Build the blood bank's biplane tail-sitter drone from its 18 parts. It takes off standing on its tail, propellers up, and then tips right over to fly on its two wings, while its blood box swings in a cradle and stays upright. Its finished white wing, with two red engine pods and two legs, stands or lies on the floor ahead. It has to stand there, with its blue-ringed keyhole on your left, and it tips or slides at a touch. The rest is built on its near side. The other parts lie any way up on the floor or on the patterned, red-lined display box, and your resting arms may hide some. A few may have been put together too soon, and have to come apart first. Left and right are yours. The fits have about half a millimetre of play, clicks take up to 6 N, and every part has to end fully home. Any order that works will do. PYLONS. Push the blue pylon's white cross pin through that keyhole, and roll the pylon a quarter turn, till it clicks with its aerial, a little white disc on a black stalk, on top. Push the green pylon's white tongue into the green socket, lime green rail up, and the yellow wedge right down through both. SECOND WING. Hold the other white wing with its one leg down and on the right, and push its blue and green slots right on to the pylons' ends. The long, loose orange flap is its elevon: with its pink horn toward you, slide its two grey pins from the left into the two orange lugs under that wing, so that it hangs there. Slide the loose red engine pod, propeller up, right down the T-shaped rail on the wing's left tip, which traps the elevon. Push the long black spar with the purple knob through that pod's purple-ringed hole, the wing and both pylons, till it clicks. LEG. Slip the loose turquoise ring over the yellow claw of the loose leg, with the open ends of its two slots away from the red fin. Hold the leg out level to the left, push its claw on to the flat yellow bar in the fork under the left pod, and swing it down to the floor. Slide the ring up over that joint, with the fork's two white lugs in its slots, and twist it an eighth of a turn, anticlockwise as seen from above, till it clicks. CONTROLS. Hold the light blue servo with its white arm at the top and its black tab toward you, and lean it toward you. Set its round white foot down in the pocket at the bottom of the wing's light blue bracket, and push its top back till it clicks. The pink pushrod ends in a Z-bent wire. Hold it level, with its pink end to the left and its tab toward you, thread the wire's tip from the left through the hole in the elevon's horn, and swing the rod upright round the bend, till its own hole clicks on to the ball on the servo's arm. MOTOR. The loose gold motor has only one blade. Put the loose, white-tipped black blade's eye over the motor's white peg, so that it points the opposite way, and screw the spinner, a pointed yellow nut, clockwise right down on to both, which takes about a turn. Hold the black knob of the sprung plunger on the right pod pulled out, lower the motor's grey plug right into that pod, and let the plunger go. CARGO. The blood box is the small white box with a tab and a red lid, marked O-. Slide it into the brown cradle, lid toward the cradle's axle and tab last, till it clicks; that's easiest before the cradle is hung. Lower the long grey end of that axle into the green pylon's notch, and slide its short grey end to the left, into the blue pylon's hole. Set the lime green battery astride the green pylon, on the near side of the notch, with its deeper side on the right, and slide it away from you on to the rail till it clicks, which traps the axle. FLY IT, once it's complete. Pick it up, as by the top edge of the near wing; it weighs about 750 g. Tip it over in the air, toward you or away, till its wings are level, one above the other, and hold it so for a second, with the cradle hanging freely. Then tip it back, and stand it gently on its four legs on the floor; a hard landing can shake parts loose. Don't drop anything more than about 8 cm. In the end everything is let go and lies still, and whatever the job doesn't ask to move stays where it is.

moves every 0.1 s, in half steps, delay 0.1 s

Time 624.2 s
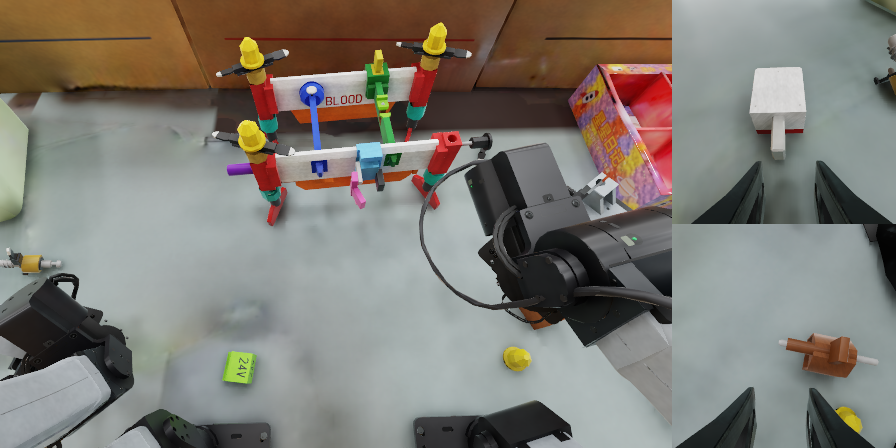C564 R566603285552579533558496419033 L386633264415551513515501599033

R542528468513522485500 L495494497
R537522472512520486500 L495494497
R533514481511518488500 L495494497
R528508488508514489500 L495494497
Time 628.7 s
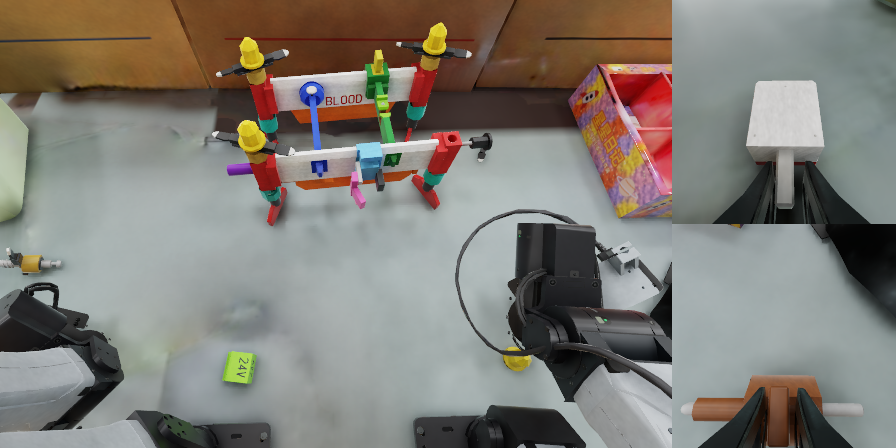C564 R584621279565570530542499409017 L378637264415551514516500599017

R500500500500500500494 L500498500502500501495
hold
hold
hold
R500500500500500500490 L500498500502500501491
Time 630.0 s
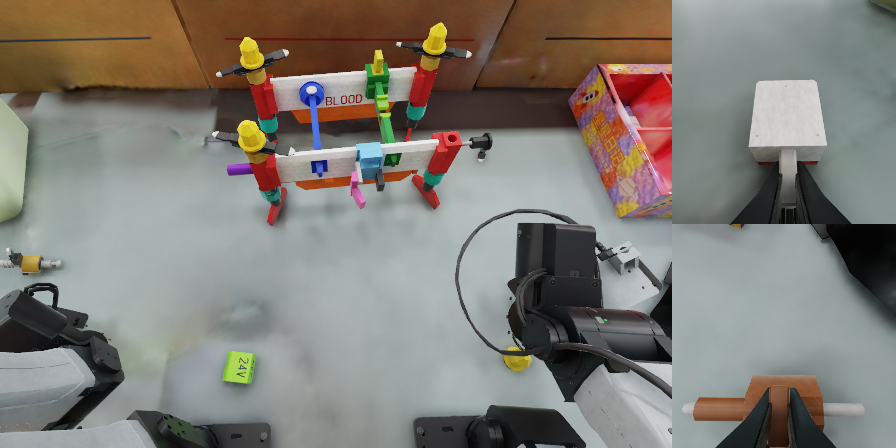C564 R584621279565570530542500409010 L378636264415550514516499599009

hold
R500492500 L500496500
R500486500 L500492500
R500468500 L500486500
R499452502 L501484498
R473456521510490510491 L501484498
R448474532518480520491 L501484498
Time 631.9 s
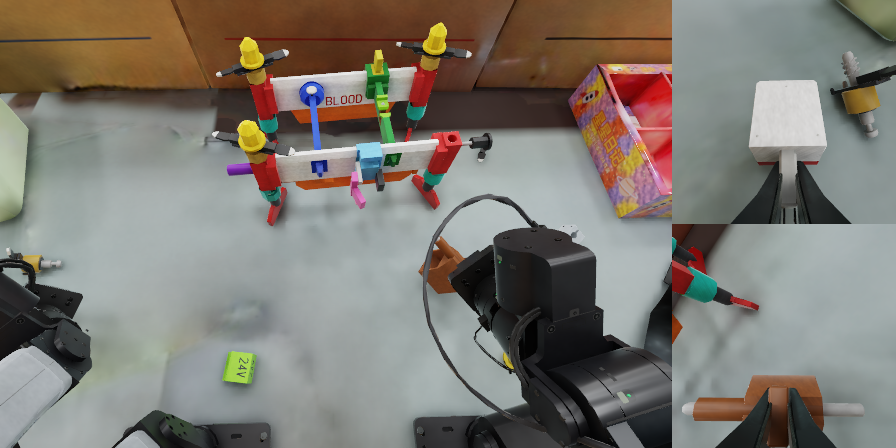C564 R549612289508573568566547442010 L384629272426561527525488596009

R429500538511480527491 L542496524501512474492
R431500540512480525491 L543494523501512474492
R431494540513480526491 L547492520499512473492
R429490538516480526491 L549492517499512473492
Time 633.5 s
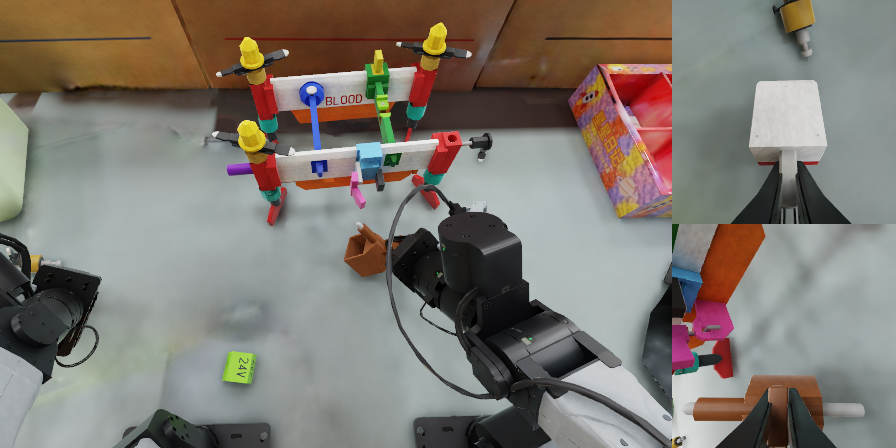C564 R521617298465564568563570467010 L402625278456581539530473591009

R477488508506494509491 L523492509498506489492
R483488507506496509491 L517492507499506492492
R485488507507498507491 L512494504497504493492
R488488506505498506491 L509492504
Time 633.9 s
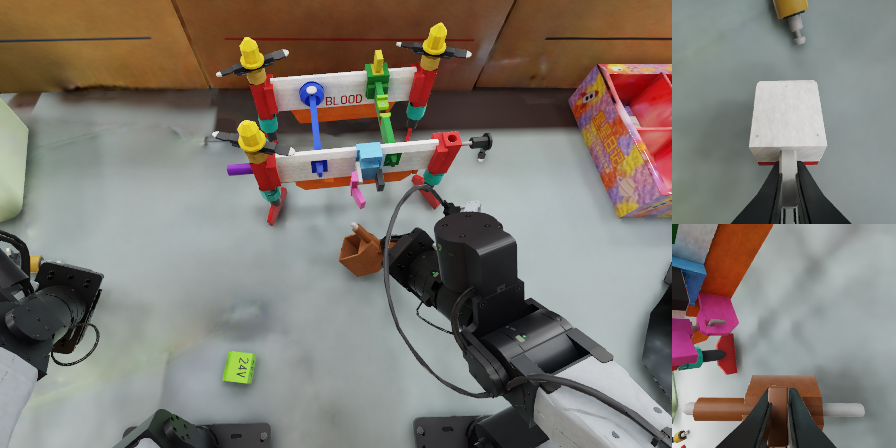C564 R520617299463563568563571468010 L405625279460583539530471591009

R489490505505498506491 L507490505
R491490506505498506491 L505490503
R492490504504498505491 L505494503
R493494503 L504498501
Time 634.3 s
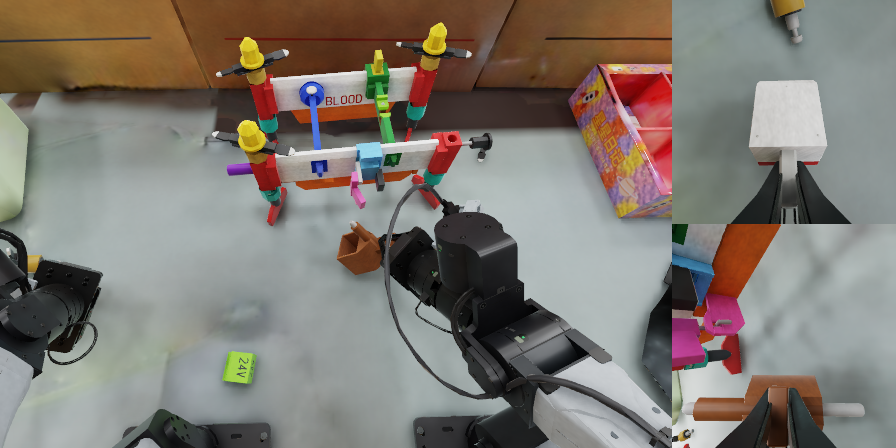C564 R519616299461561569562573470010 L405624280462583539530471591009

R496496502 L503502500
hold
hold
R487500501500496503491 L515500506500502490492
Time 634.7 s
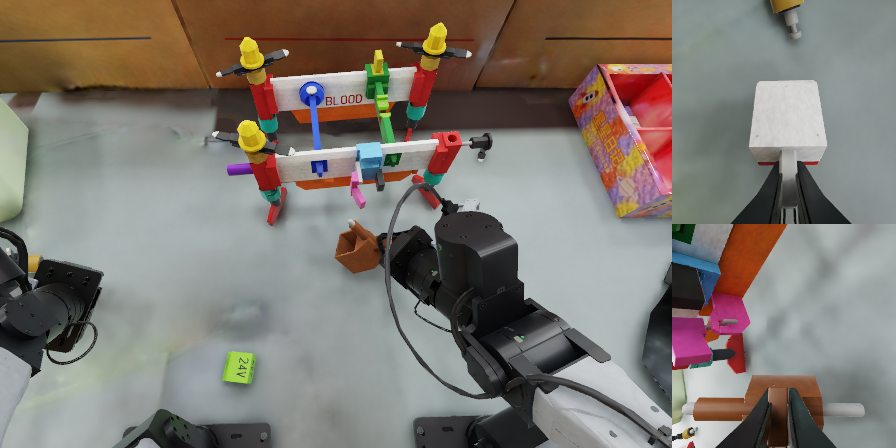C564 R518616299460560569561574471010 L406624280463584539530471591009

R477502501503492507491 L533500508499504480492
R467504502503488509491 L548500512499506470492
R466502500505486511491 L556502507499504463492
R464500499504486512491 L562504502497504459492
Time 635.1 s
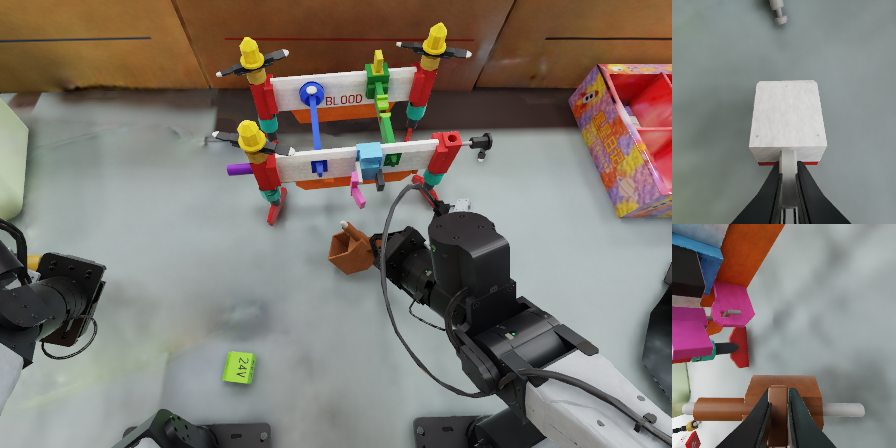C564 R515617299456559567560575473010 L409623282471587541530468590009

R464498499505486513491 L567504498495504458492
R464498499505486513491 L571500496494502457492
R463498496506484512491 L574498495492502455492
R463496496506484512491 L576494492492500453492
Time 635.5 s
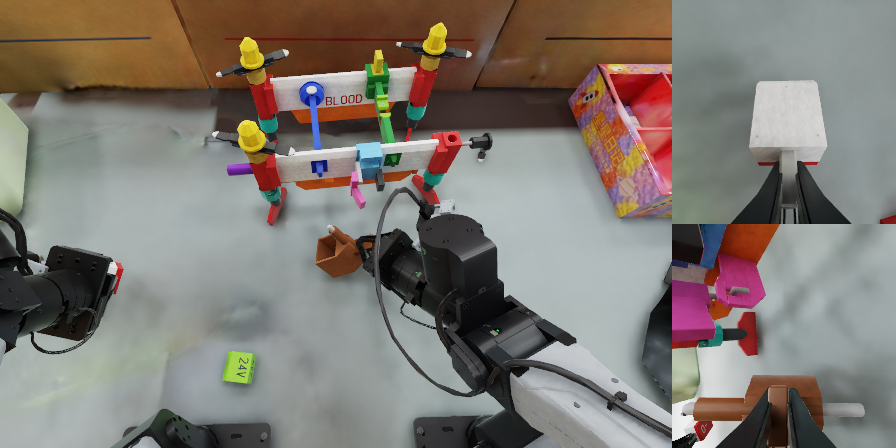C564 R510618299448556564557579478010 L417621283488591540526464590009

R463494494506484512491 L578490489490500452492
R464496492505484513491 L584484485488498448492
R464496492504484512491 L589478484486498444492
R465496490504484512491 L594472480484496440492
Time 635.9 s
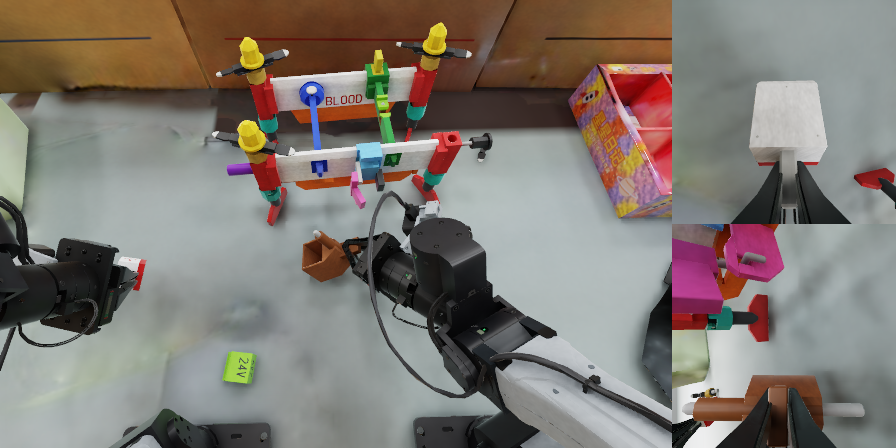C564 R504618298440552561555582483010 L427618284507592538519462590009

R466494489505484513491 L598466475480494437492
R468494487505484513491 L600460472479492436492
R469496485506484512491 L599454469476492437492
R472494488505486511491 L598450471474490436492
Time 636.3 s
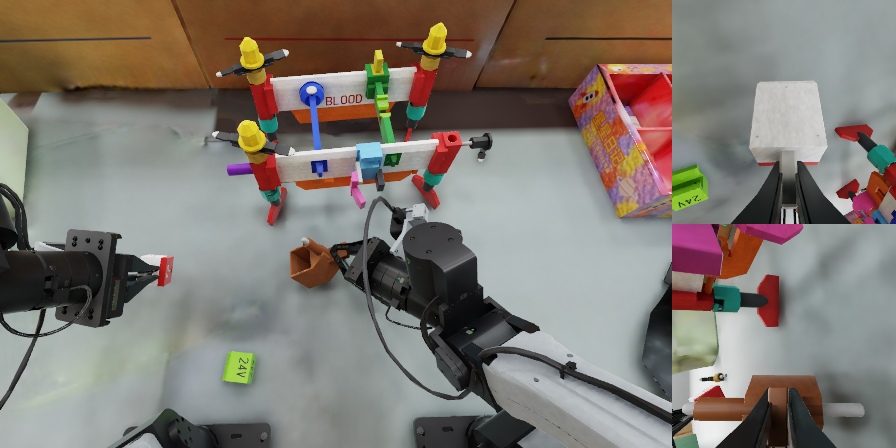C564 R500619296433548556551585488010 L438612284530589533508463593009

R475492490505488511491 L595448472471488436492
R485492494504492508491 L592460486469488437492
R492494497504494505491 L590474500466486437492
R497496498 L586484509465486439492
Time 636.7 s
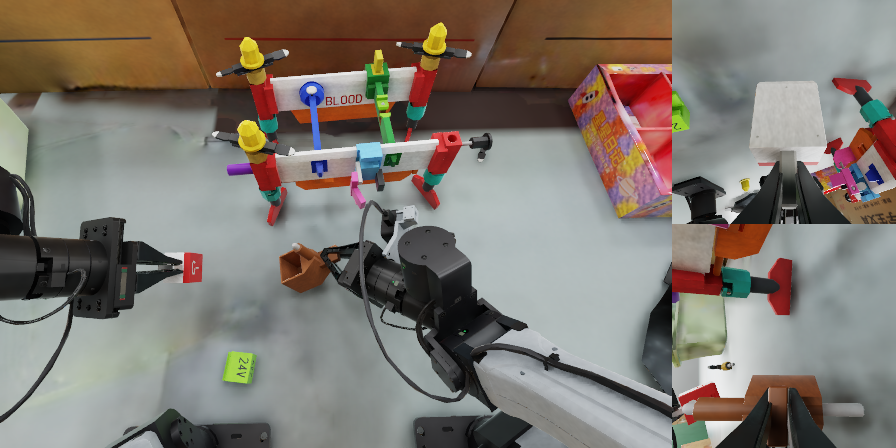C564 R496619294428545553548587492010 L450605283551582526497472596009

L581486513462484442492
L576482514463484445492
L569480514464484450492
L554482506470486459492
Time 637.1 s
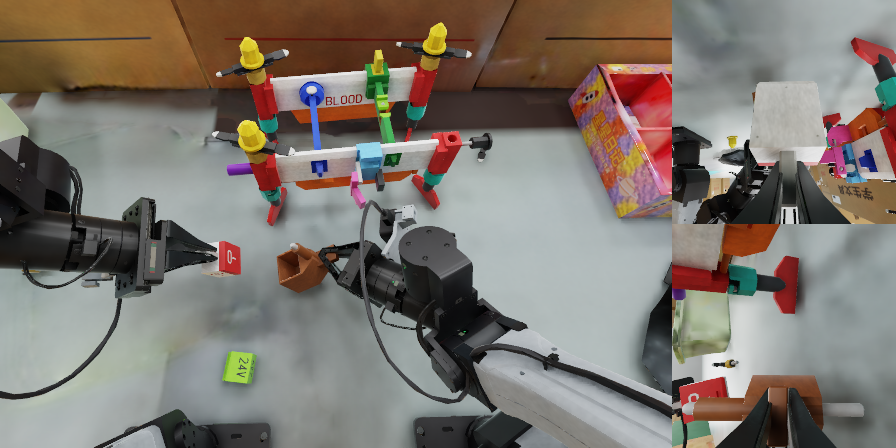C564 R496618294427543553547588493010 L460605287569571517488488599009

L548482502471488465492
L542484500471490468492
L538486497472492471492
L535488495472492473492
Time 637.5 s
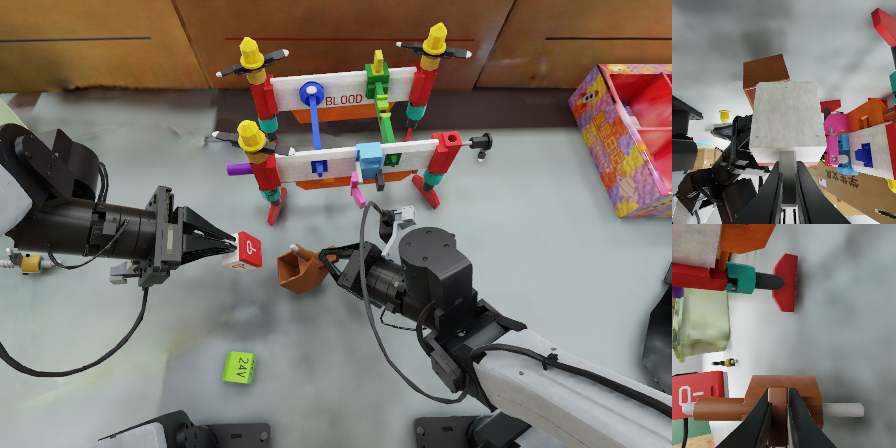C564 R496618294426543552547588493010 L466604290576563513484498599009

L533488491474492474492
L530486492474492474492
L530488492473492476492
L528488491474492477492
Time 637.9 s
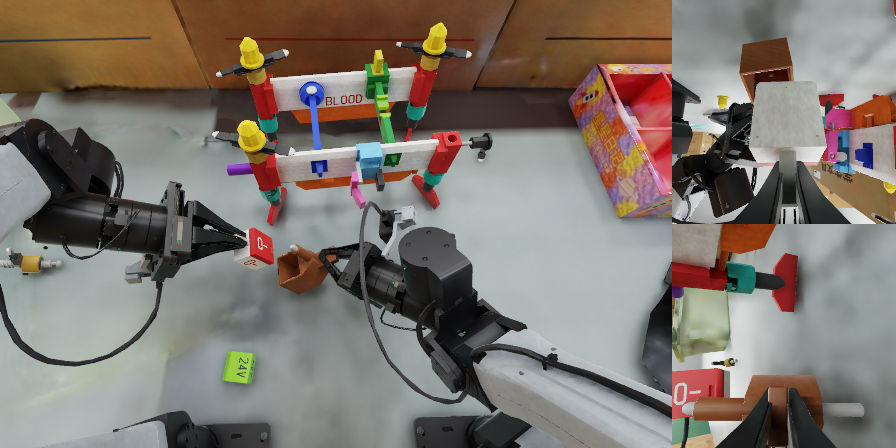C564 R496618294426543552547588494010 L469604291580558511483506598009

L522488489478494480492
L518488488481494485492
L514490488483496486492
L513490485485496487492
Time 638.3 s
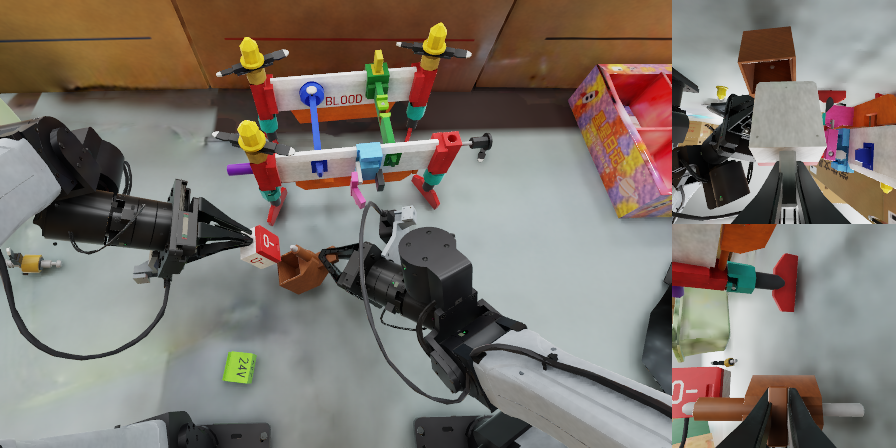C564 R496618294426543552547588494010 L471603292582556510482510598009

L510490485486496488492
L511492484485496487492
L510494485485496490492
L508498489489498492492
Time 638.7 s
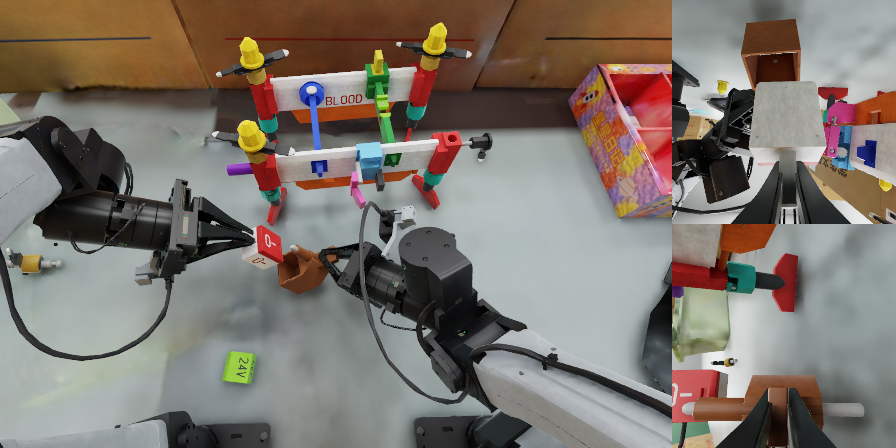C564 R496618294426543552547588494010 L472602291584554509481513597009

L504500491493498495492
L502502494
L501504496
L500502497
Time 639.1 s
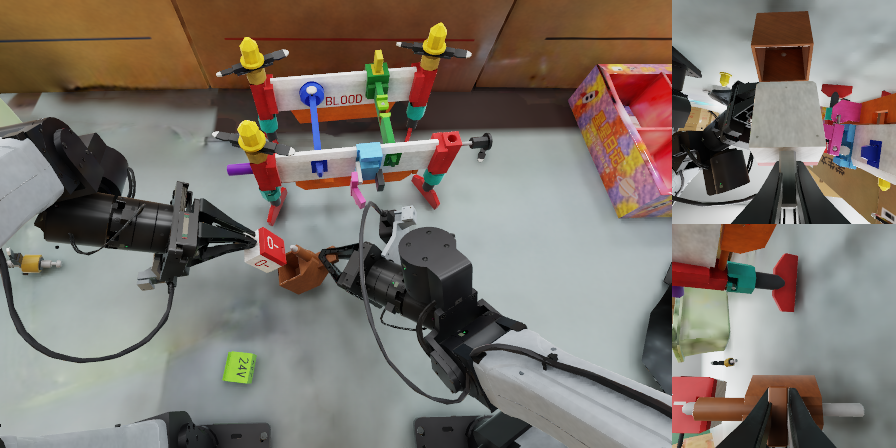C564 R496618294426543552547588494010 L473602291585551508481517597009

hold
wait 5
L504510498
L508516499
L510520500
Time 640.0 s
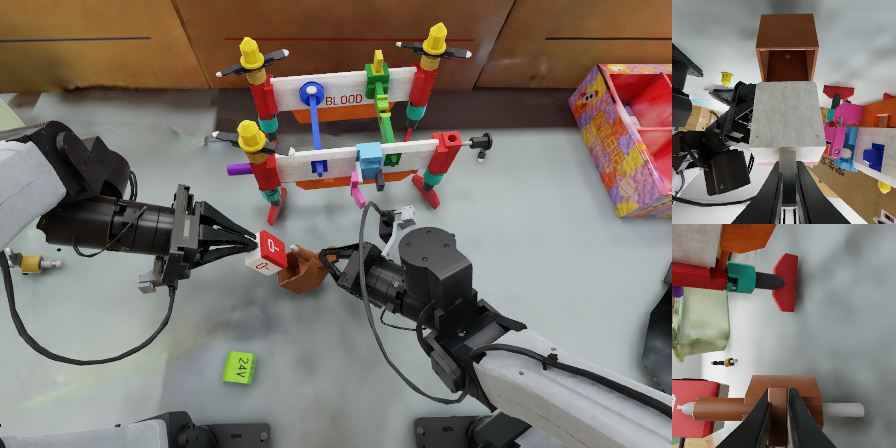C564 R496618294426543552547588494010 L473603290586551507481519596009

L508512506506500502492
L507508507509498501492
L506508509509498501492
L509510509509500501492
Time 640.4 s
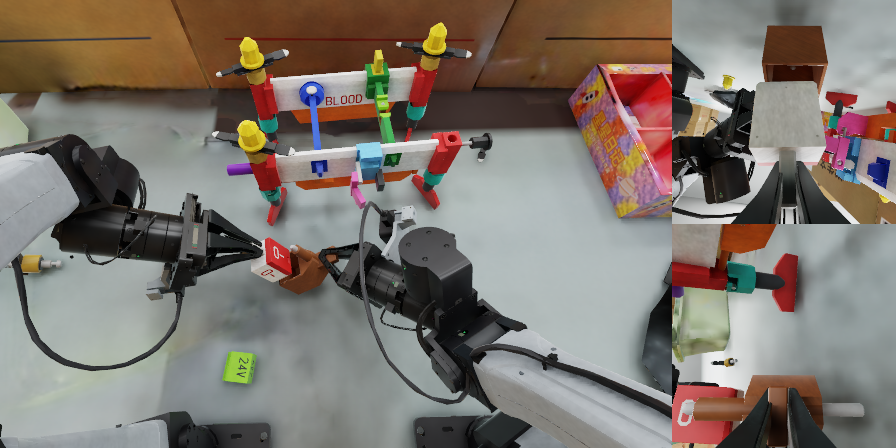C564 R496618294426543552547588494010 L474606288586551507480521596009

L509512509509500501492
L508508510509500501492
L503502509509500501492
L502496511510500502492
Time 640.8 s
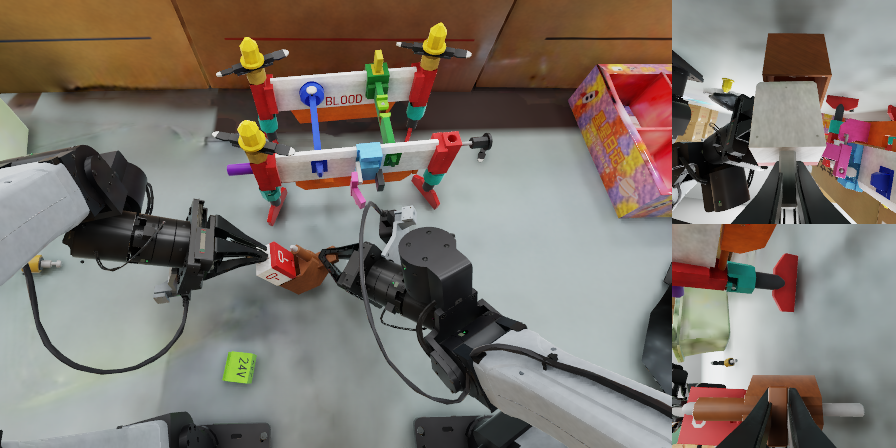C564 R496618294426543552547588494010 L476608288586551507480520596009

L501496508509500501492
L501496508509500501492
L503496507507500500492
L503496507506500502492
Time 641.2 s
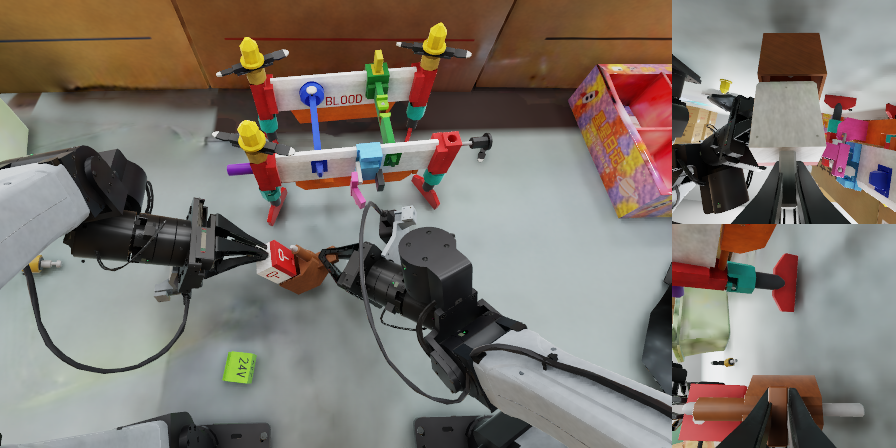C564 R496618294426543552547588494010 L476608289585552508480519596009

L501498506
hold
hold
hold
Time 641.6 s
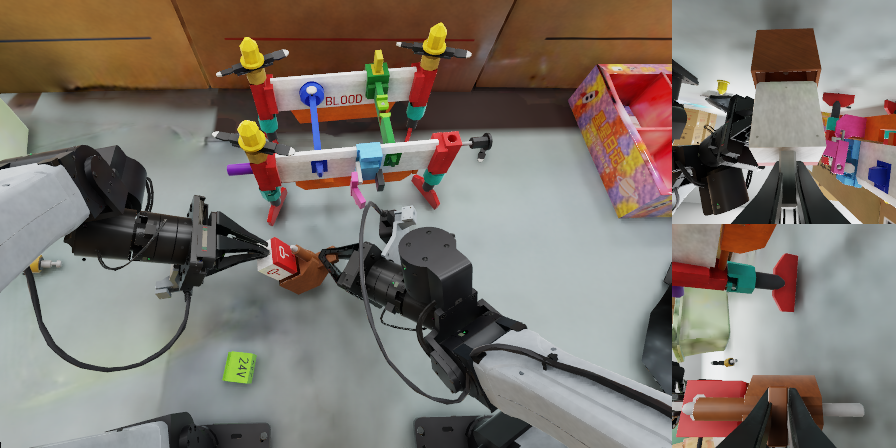C564 R496618294426543552547588494010 L476608290585552509480516597009

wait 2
L496500495509494494492
L493500493520488489492
L491498489529484486492
L488494496535480485492
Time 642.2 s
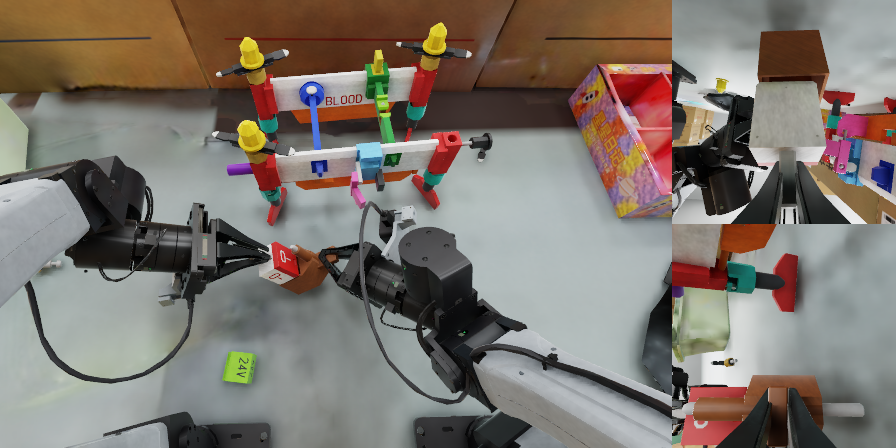C564 R496618294426543552548588494010 L476609287586549513477514596009

L490494500538482485492
L491494503540482484492
L493494507531488487492
R497496500 L494492513522494493492
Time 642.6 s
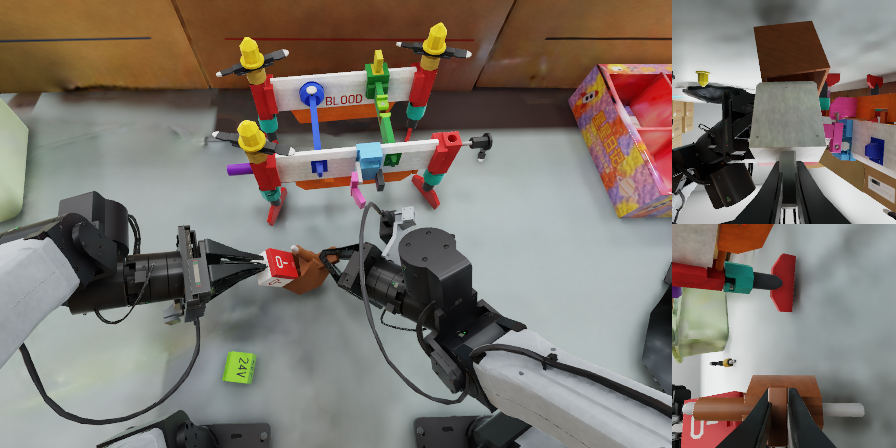C564 R496619294427544552548588493010 L475609285587540529468502595009

R497494500 L494492515514498498492
R497496500 L495494511510498500492
R499496502 L494496508507498500492
R499496502 L495496507506498499492
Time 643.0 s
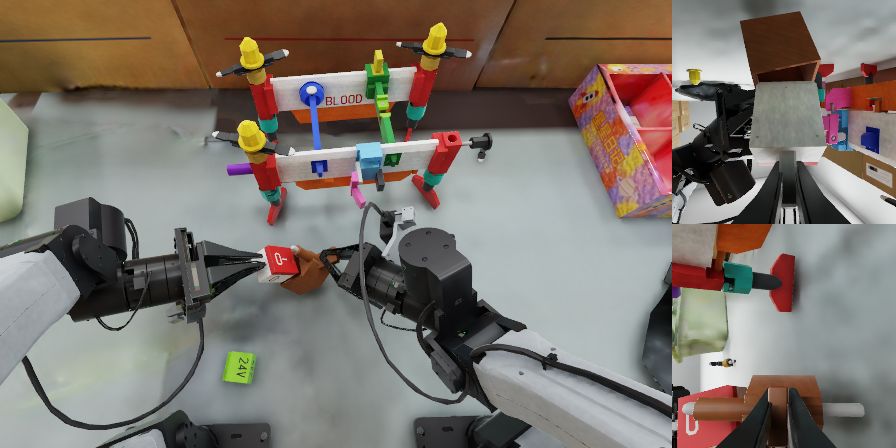C564 R496619294427544552548587493010 L475608286588536532467497594009

R499496502 L497498505
R499496502
R499496502
R499496502
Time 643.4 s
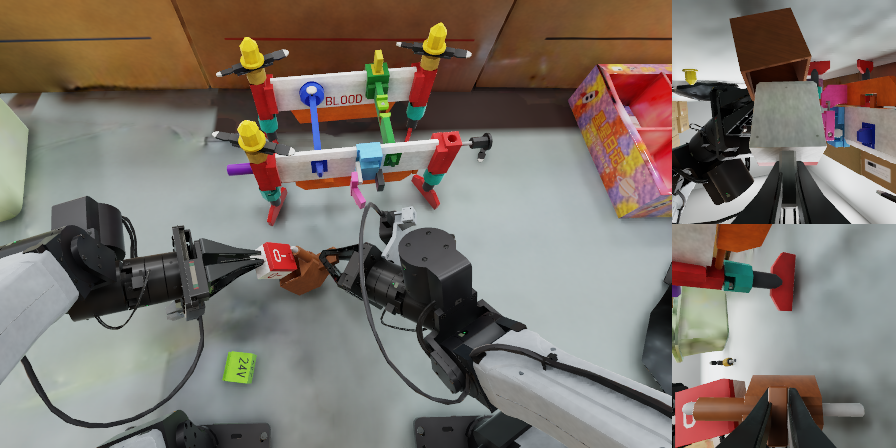C564 R496619294427544552548588493010 L474608287587535533466495594009

R499496502
R499496502
R499496502
R499496502 L501502498
R499496502 L503506500
R499496502 L504508498
R499496502 L504508498
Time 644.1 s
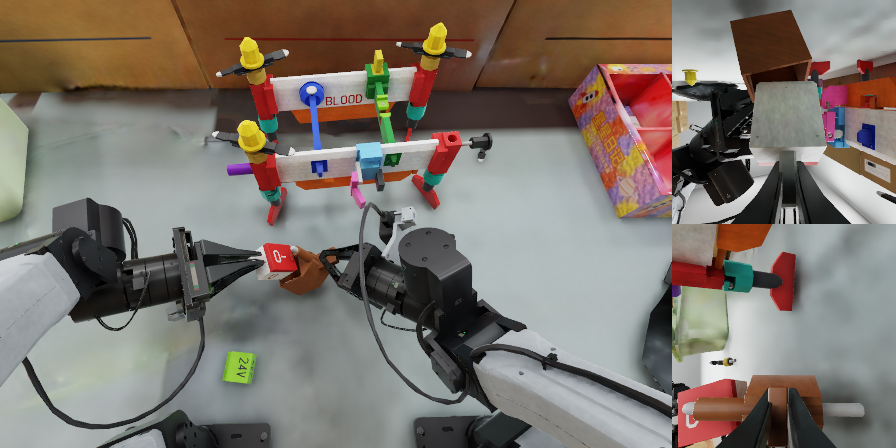C564 R496619294427544552548588493010 L474608286587535533466496594009

R500496503 L506506499
R500496503 L506506499498502499492
R499496502 L503506495
L499504492
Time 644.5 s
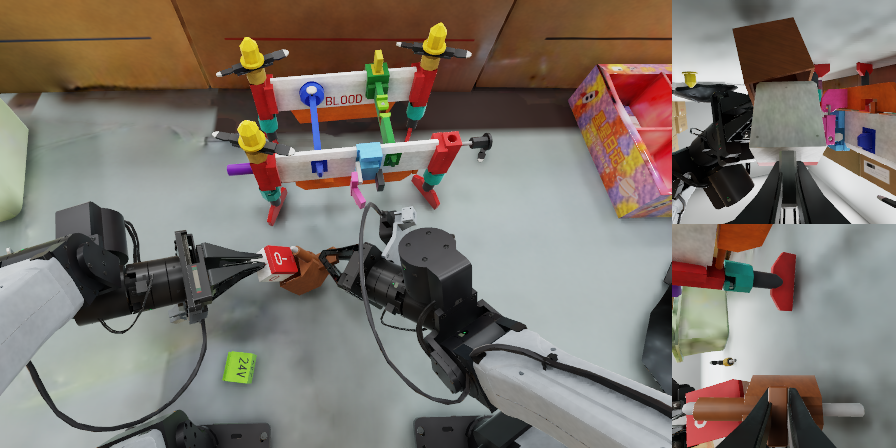C564 R496618294427544552548588494010 L474609286587535534465496594009

L499506487
L497506483
L502508490491506503492
L508510496481512509492
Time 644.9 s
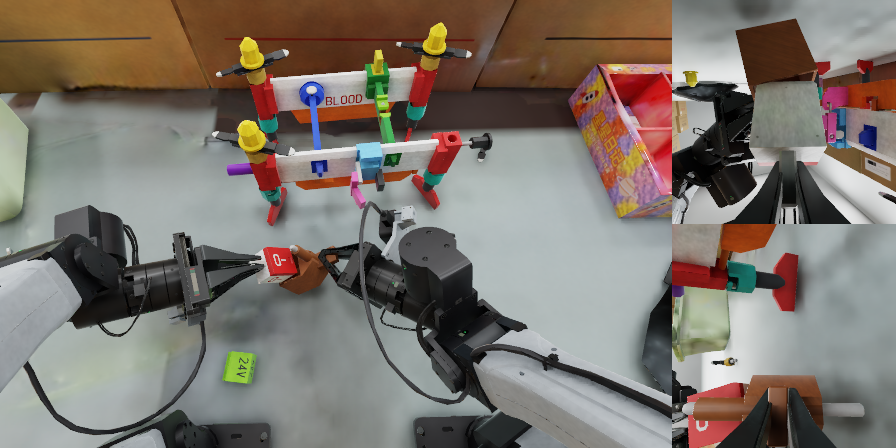C564 R496618294426543552548588494010 L474609285588534534466495594009

L510510502474514513492
L511510505471518517492
L509512504469516517492
L509514504465516519492
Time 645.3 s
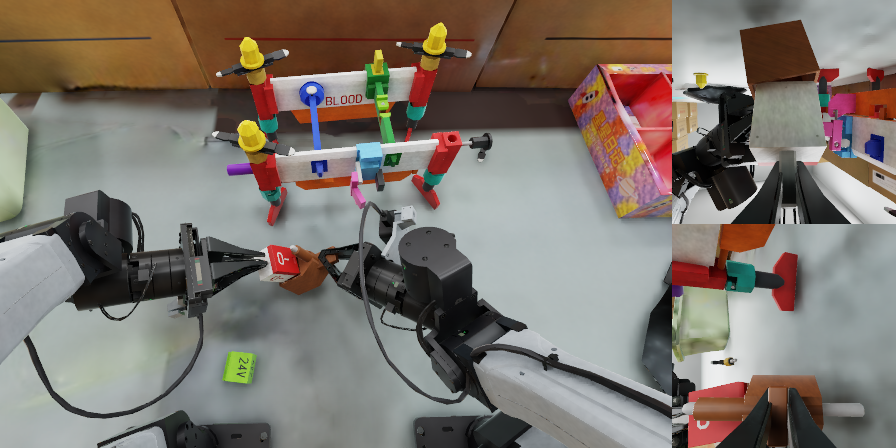C564 R496618294426544552548588494010 L475609287588539526472500596009

L509514501465514519492
L510514500463516521492
L506516495470512515492
L504514491476508513492
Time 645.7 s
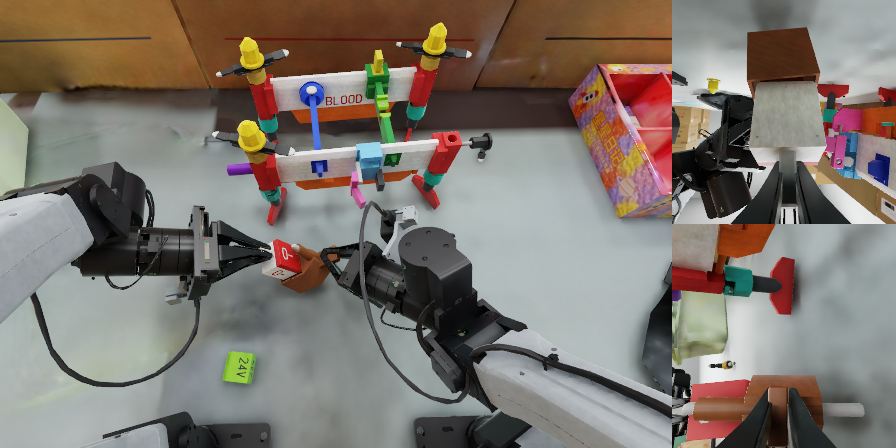C564 R496619294428544553548587493010 L477610289587548515478510597009

R497498498 L502514487484504509492
L501508488487502508492
L500508490488502506492
L500508490490504508492
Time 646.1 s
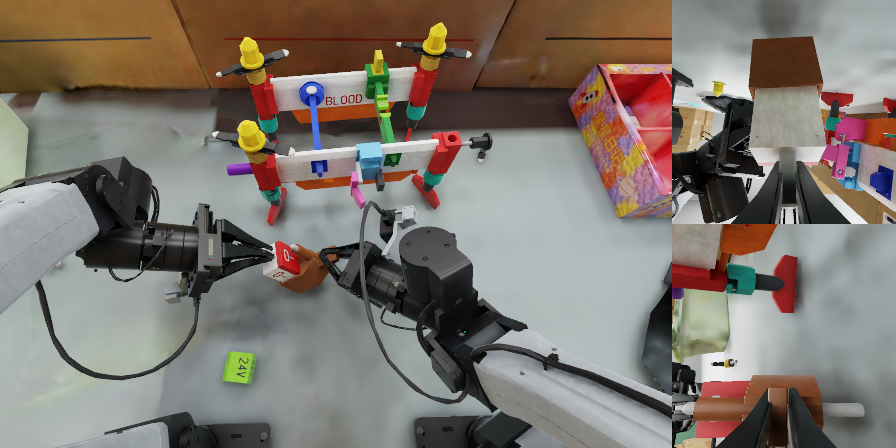C564 R496618294427543552547588494010 L477611289586550512479514597009

L500506493491504506492
L500506493494502505492
R503502502 L499506494493500503492
R503502502 L499506494
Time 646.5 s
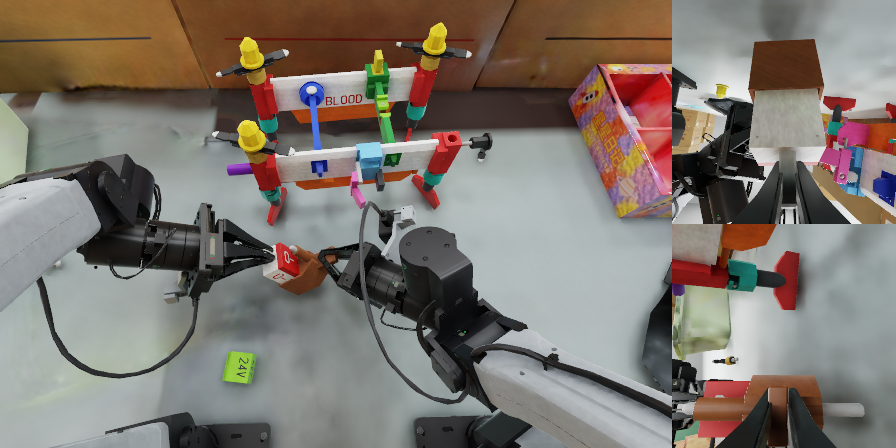C564 R496618294426543551547588494010 L477611289585552510480516597009

R503502502 L499504494
R502502504 L499504494
L500504497
L500502497
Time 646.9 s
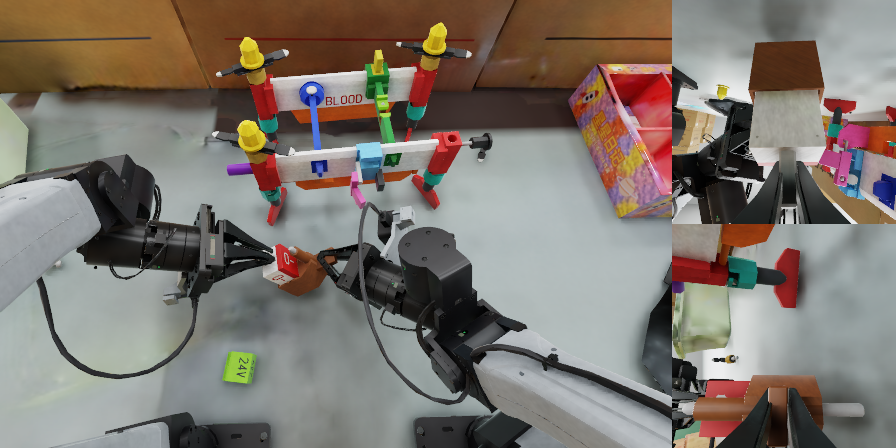C564 R495618293425543551547588494010 L477611288585552509479517596009

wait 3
L503502500500500503492
R502500504 L503502502501500506492
R502500504 L505502503500504503492
R502498504 L505502503500508500492
R502496504 L503502502503506495492
R500496503 L501504498506502492492
